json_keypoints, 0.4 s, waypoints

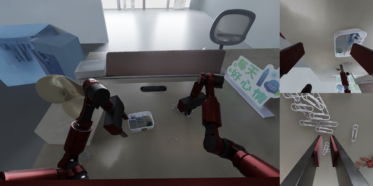R 608 -310 12, 0 0 -100, 37 -93 0, 15. L 448 71 127, 0 -34 -94, 100 0 0, 92. Base. Head 0 45. Camera 92 -5 717, 71 0 -71, -1 -100 -1
{"right": {"points": [607.6, -309.9, 132.1, 601.6, -293.3, 12.1, 614.6, -325.7, 12.0]}, "left": {"points": [447.9, 112.4, 240.3, 503.8, 71.8, 127.4, 391.8, 71.2, 127.6]}, "base": [0.0, 0.0, 0.000], "head": [0.000, 0.780]}

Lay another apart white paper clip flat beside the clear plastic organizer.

{"right": {"points": [608.1, -309.8, 132.1, 604.3, -297.8, 12.1, 613.5, -320.6, 12.1]}, "left": {"points": [447.8, 112.4, 240.2, 503.3, 71.9, 127.3, 392.4, 71.2, 127.5]}, "base": [-0.1, 0.0, 0.000]}
